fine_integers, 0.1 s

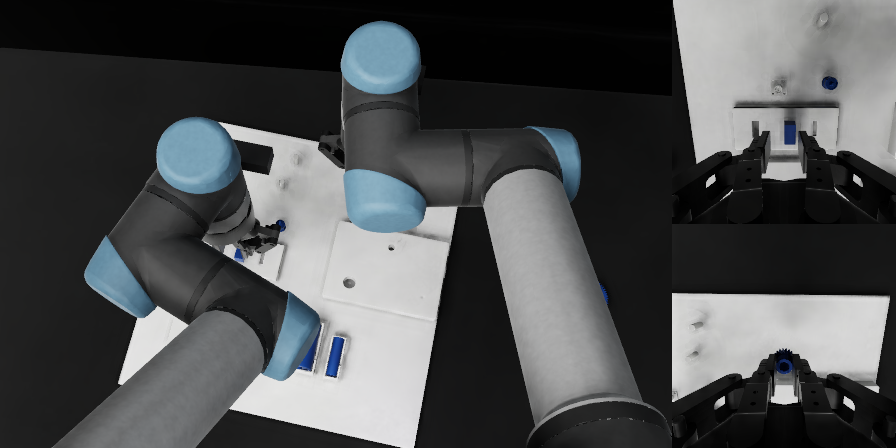R 658 -54 83, -1 1 -100, -13 -99 0, 14. L 556 113 59, 0 0 -100, -14 -99 0, 26. Camera 248 -43 1069, 32 2 -95, 8 -100 0
65764,-5413,8335,-31302,2019,117,1388,55577,11302,5909,31330,-2135,-22,2649

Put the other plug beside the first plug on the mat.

60947,-16434,8850,-31311,2024,-38,0,55682,10773,5730,31312,-2096,-65,2660
